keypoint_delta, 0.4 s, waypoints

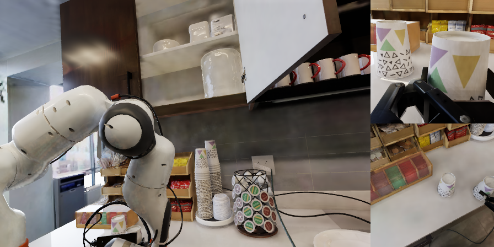R -254 407 801, -1 3 100, 100 0 1, 73. Camera 469, 1 -8 100, 100 10 0

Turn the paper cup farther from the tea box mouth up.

R519469501511500503502501498
